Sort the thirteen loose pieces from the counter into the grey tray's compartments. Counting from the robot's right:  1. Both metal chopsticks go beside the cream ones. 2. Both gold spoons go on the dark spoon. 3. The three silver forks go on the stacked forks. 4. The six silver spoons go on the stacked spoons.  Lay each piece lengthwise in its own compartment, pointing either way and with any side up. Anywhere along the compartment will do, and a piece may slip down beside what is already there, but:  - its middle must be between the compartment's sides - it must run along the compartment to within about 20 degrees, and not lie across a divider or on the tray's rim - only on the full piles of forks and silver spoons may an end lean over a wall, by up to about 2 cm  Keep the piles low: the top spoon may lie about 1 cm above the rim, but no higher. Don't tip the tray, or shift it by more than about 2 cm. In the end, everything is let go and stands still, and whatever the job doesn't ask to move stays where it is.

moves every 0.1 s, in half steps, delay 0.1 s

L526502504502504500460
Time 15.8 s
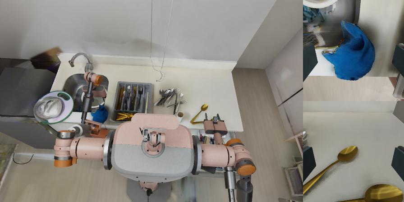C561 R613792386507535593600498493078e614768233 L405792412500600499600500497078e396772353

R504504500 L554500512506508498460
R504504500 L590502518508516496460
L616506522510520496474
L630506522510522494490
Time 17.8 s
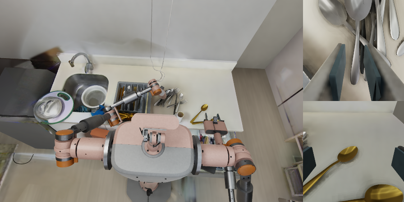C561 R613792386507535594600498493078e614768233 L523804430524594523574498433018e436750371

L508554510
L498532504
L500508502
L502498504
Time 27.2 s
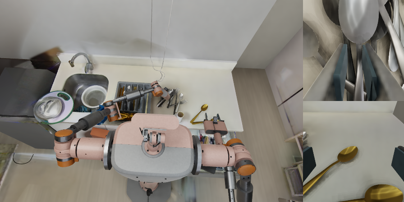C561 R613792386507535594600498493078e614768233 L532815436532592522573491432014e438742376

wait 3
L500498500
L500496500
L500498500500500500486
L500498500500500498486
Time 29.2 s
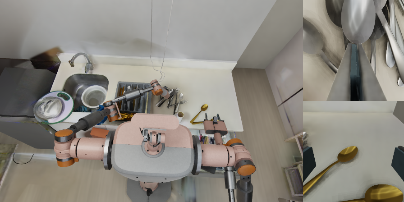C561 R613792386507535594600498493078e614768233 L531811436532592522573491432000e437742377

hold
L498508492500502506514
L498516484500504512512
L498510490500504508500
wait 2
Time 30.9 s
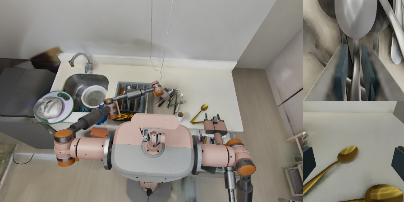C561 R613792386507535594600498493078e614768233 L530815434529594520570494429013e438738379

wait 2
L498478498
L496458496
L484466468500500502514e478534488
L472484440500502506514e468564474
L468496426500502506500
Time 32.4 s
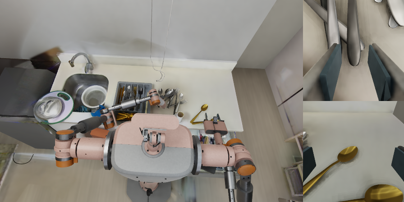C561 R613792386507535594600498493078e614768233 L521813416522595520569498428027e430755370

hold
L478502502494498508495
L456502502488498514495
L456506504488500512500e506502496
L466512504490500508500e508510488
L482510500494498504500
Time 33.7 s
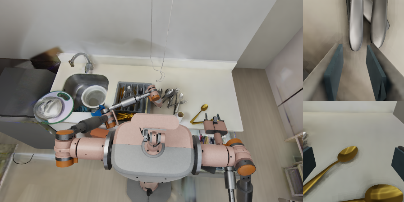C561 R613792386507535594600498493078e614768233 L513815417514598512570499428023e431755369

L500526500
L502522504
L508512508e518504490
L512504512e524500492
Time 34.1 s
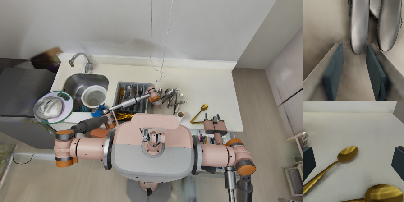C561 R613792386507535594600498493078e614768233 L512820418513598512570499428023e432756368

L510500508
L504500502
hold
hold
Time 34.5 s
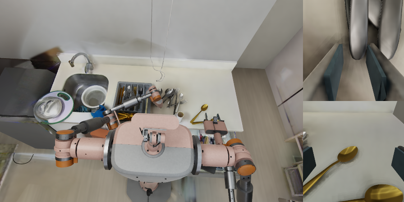C561 R613792386507535594600498493078e614768233 L514820419513598512570499428023e435755367

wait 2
L502498502
L506498504
L506498504
L508496504
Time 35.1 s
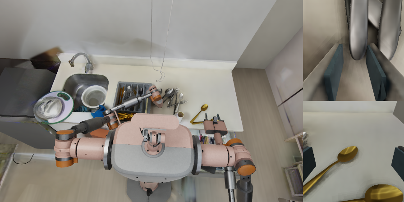C561 R613792386507535594600498493078e614768233 L514820419513598512570499428023e435755368

L506498504500498500477
L502500502500498500477
L500496502502500500495
hold
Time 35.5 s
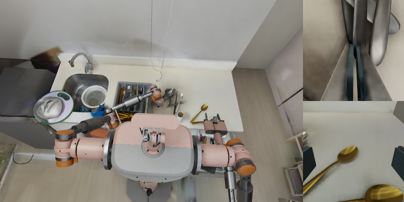C561 R613792386507535594600498493078e614768233 L516819420514598512570499429002e436754368

hold
hold
hold
L500486502
L502468504502500498499
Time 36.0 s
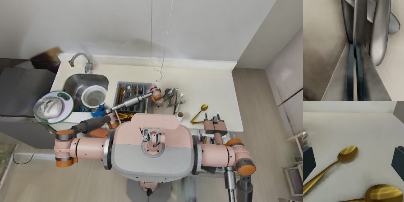C561 R613792386507535594600498493078e614768233 L516818420514598513570499429002e436754368

L512462512510500490525
L520464520516500484526
L512478514510500490510
L502494504
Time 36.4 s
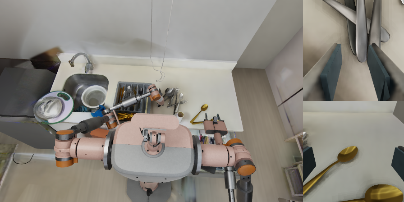C561 R613792386507535594600498493078e614768233 L518813422519596518570499429026e433755369

hold
hold
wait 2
L520496520504498496488
L542494538510494492488
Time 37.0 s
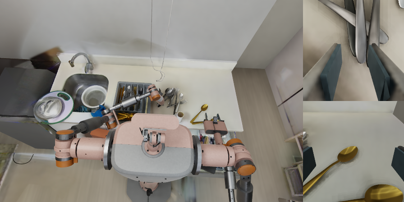C561 R613792386507535594600498493078e614768233 L519812423521596519570499429022e433754369

L556494548512492488500
L560494554512492488500
L540504540510494494500
L518512526508498498500
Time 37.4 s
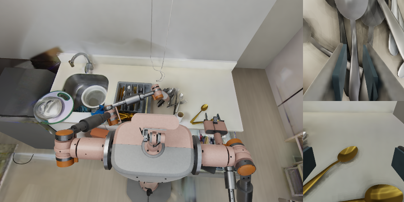C561 R613792386507535594600498493078e614768233 L530811433527592528575498434015e437748373

L506510510
hold
hold
hold
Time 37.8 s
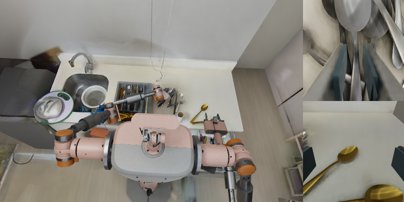C561 R613792386507535594600498493078e614768233 L531813435527591531575500434015e437745374

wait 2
L500508500500498498500
L500516500502496498500
L498518500502496498500
L498520500502496498500
L496512500e502518486
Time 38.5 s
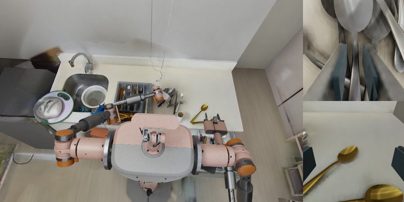C561 R613792386507535594600498493078e614768233 L532815435528590532577499436015e437747374

L498504498e504512490
hold
hold
hold
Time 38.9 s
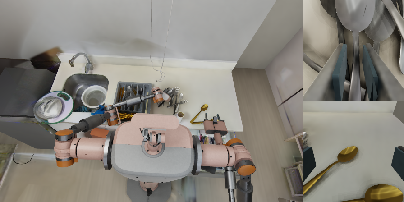C561 R613792386507535594600498493078e614768233 L532816435529590534577499436015e437749372

hold
L500500500500500500506
L500500500500500500506
hold
hold
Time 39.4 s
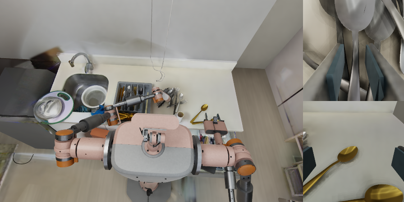C561 R613792386507535594600498493078e614768233 L532816435529590533577499436021e437749372

hold
hold
L500500500500500500479
L500500500500500500479
L500502500500500500489
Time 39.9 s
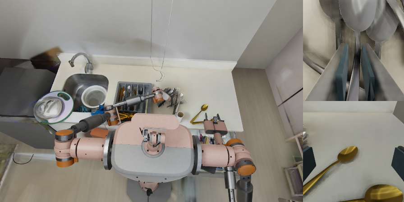C561 R613792386507535594600498493078e614768233 L532816435529590534577498437012e437748372

L500502500500500502490
L500502500500500500490
hold
hold
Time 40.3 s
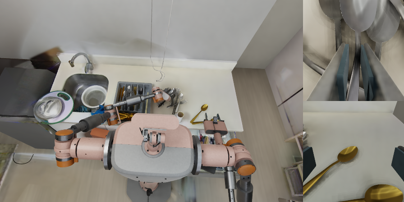C561 R613792386507535594600498493078e614768233 L532815435529589534577499437011e437748373

hold
hold
L498484498500500502506
L498468498
L502460500e502500498
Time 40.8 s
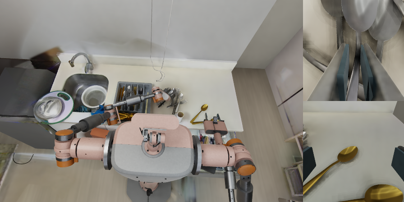C561 R613792386507535594600498493078e614768233 L531815435528590533578499437010e437748373

L502460502e504502496
L502478500500498498506
L500500500500500500500
L500500500500500500506
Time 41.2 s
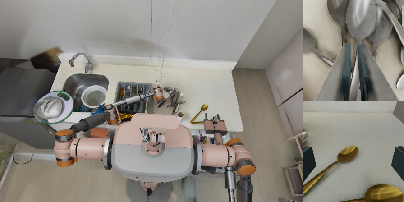C561 R613792386507535594600498493078e614768233 L531809435528590533577500437006e437747373

L502494500
L502496500500500500506
hold
L500500500500500500506
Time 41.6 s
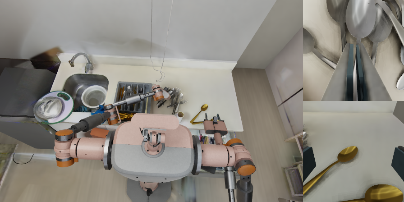C561 R613792386507535594600498493078e614768233 L531809435528590533577499437002e437747373

hold
L502498500500498498506
hold
hold
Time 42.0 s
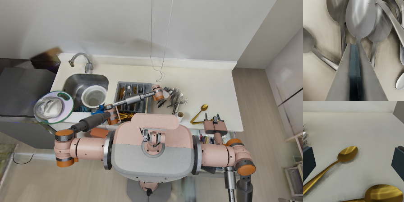C561 R613792386507535594600498493078e614768233 L531809435528590533578499437000e437747373

hold
L504508500500504500514
L508516500502508500514
L510520500502508500500
L510522500500508500500
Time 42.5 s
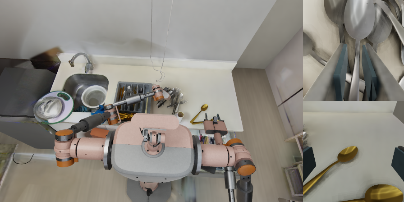C561 R613792386507535594600498493078e614768233 L532811435529590533575500434014e437747373

L504512500
hold
hold
hold
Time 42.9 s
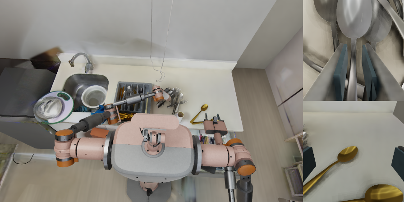C561 R613792386507535594600498493078e614768233 L533813434530590532574500432014e437747373

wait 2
L500508500
L500516498
L500520498500502500500
L500520498
L498512498
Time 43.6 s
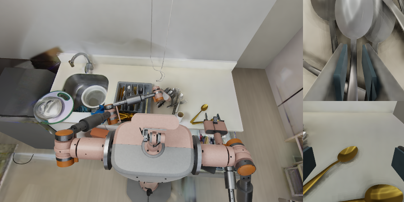C561 R613792386507535594600498493078e614768233 L533816435530590532573500432014e437747373

L498504498
hold
hold
hold
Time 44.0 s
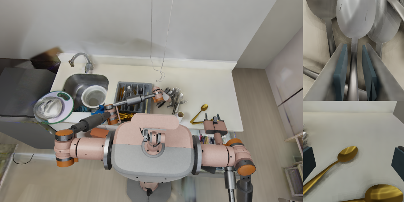C561 R613792386507535594600498493078e614768233 L533816435531590532573500431014e437747373

hold
L500508500500502500506
L500514500500502500506
L498512500
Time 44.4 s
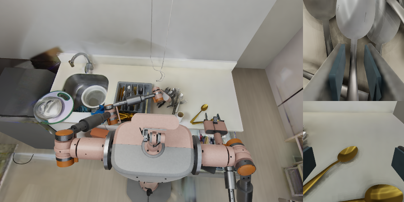C561 R613792386507535594600498493078e614768233 L534817435532589532572499431019e437747373

L500504500
hold
hold
hold
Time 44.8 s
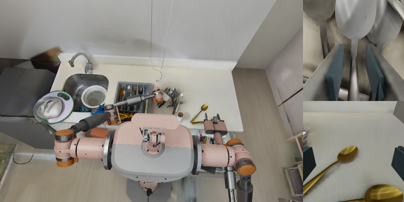C561 R613792386507535594600498493078e614768233 L534817435532589532572499430021e438747373

hold
hold
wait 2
L500506498500500500495
L500510496500500500495
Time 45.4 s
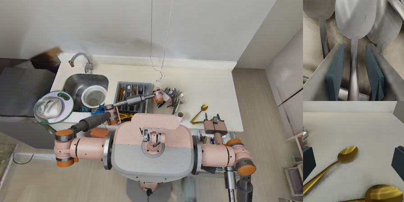C561 R613792386507535594600498493078e614768233 L534817435532589532572500430021e438747373

L500508496
L498506498500498502506
L498506498
L496506498
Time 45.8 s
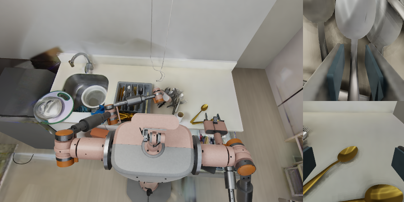C561 R613792386507535594600498493078e614768233 L535817435532589533572500430020e438747373

L496506496
L496506496
L496506498
L496506498
L496506496
L496506496
L496506498
L496506498
L496506496
L496506496
L496506498
L500500500498500500514
L506494500
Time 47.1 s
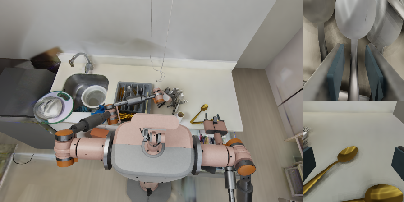C561 R613792386507535594600498493078e614768233 L535818435532589533572500431025e438747373

L504490500498502502493
L502490498498502502488
L494494494498500504500
L486500490
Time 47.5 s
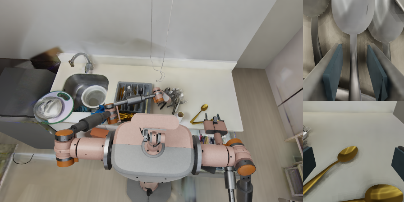C561 R613792386507535594600498493078e614768233 L534818434531590531572499430024e438746374

L490500494
hold
Le506506494
Le506506494
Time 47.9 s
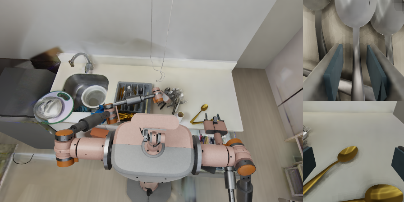C561 R613792386507535594600498493078e614768233 L532818433529591530572500430023e437746374

hold
hold
hold
L496502494
L490506488
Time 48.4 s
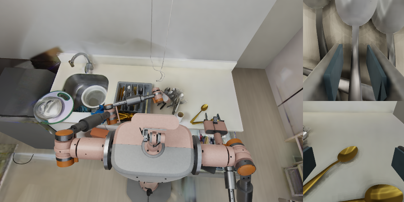C561 R613792386507535594600498493078e614768233 L532818433530591531572500430023e437748373

L494506492498500500477e504528476
L496504498498500502477e512524476
L500502498498498500484
L500500500500500500484
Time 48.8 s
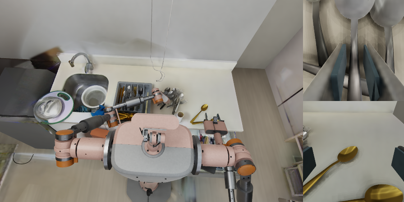C561 R613792386507535594600498493078e614768233 L531818431529591530571500430017e437751370

L500502500500500500484
hold
L498476500
L498450500
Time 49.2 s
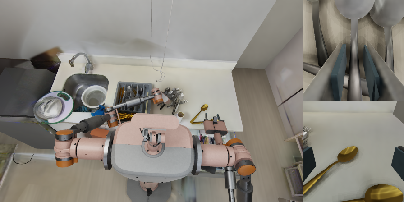C561 R613792386507535594600498493078e614768233 L531818431529591530572500430017e437751371

L490420502500498500490
L480400502500496500490e492496506
L438432506502486500490e466526492
L398472508502474500490
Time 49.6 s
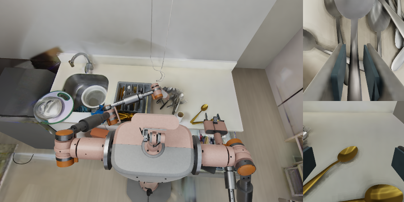C561 R613792386507535594600498493078e614768233 L527802432528591531574500433017e433750372

L380494508500472502490
L378496508502472502490
L380494508502472500490e432542476
L380494508500472502490e438540472
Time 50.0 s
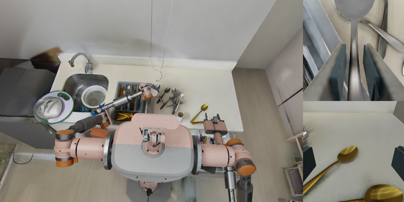C561 R613792386507535594600498493078e614768233 L503799433520591536586502449017e419757370

L380496508500472502490
L378496506502472502490
L380494506502472502490
L380494508500472502490
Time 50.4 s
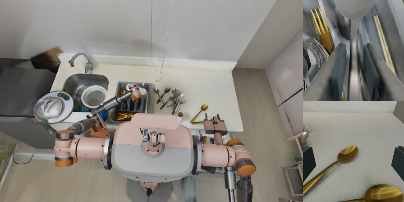C561 R613792386507535594600498493078e614768233 L478798434510591540595503469017e406764365

L386500508500472500490
L392506508502474502490e454520470
L436526504500486502490e472522470
L476546500
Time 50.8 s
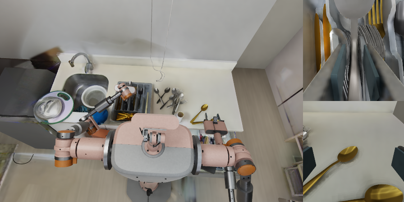C561 R613792386507535594600498493078e614768233 L456799436502591542599504487017e396767361

L494530498
L496510498
hold
hold
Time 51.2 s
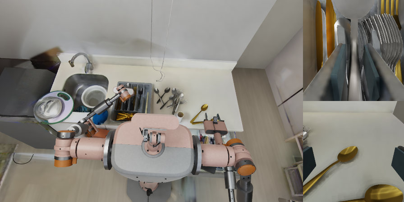C561 R613792386507535594600498493078e614768233 L453804435501591540599504488017e394769358

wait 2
L500514504502502500490
L498526508
L498528504
L498526500
L498514500500500500514
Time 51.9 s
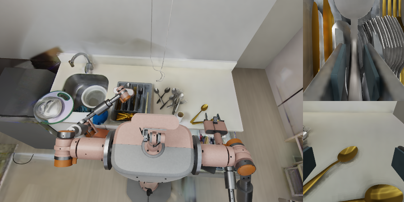C561 R613792386507535594600498493078e614768233 L454808437502591542599504487017e393770357

L498504500500500500505
hold
L500502500500500500495
hold
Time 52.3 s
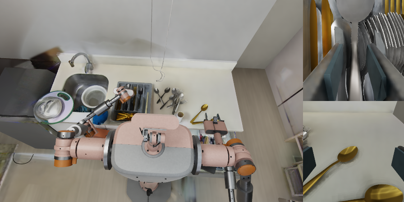C561 R613792386507535594600498493078e614768233 L453809437502591542599504487022e393770356

hold
hold
L502474500
L504446498
L546454488498510498507
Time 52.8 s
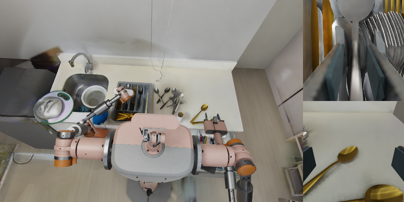C561 R613792386507535594600498493078e614768233 L453807436501591542599504487021e394770357

L590472476496522496507
L610488470496528496500
L612498468496528496500
L612500466494528496500
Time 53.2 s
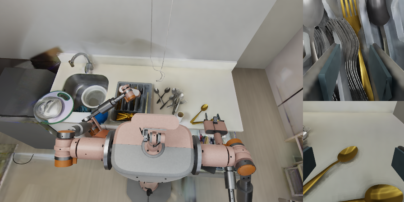C561 R613792386507535594600498493078e614768233 L470801431509592538596502472028e402767361

L614498466494526496500
L614498468494526496500
L614498466494528496500
L614498466494528496500
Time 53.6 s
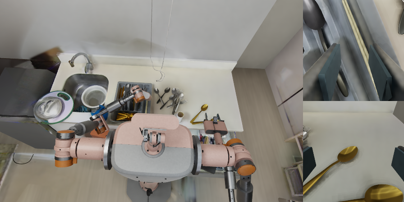C561 R613792386507535594600498493078e614768233 L494801425519593531588498453028e415765364

L614498466494528496500
L612502468494528496500
L612506468494528496500
L582532476496518498500
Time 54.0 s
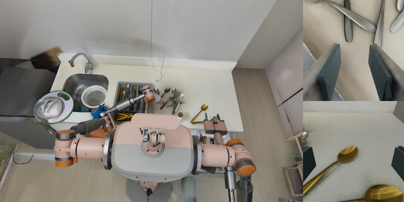C561 R613792386507535594600498493078e614768233 L517802418527594522576493436028e427761365

L552556484498510500500
L522562492
L506558496
L500532500
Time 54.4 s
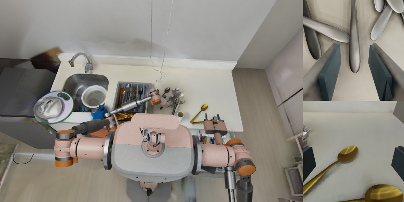C561 R613792386507535594600498493078e614768233 L527812415530594519571492430028e434759364

L498510500
hold
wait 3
L500512496
L498524492500504500500
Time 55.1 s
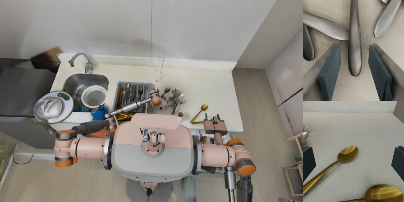C561 R613792386507535594600498493078e614768233 L527815415529594519571492431028e434761363

L498528494
L498526498
L500514498498500500472
L500506498498500500472
